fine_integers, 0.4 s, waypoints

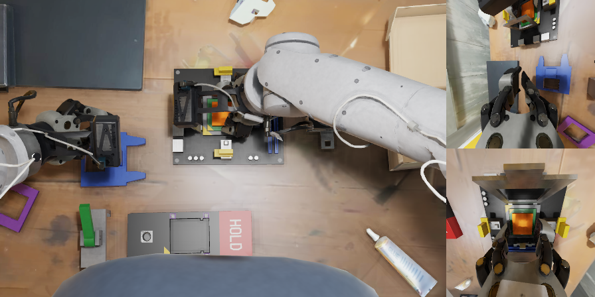R 421 1 34, -2 35 -93, 100 7 0, 53. L 378 190 121, 45 -54 -71, -86 -6 -50, 0. Camera 197 -6 1036, 16 1 -99, 6 -100 0
42126,113,3404,-19466,-20889,-3580,5288,37755,19035,12137,19275,-21319,11898,0

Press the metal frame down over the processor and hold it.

39275,-1590,8297,-19369,-20646,-3812,5314,38096,17784,12098,18231,-22187,10638,0
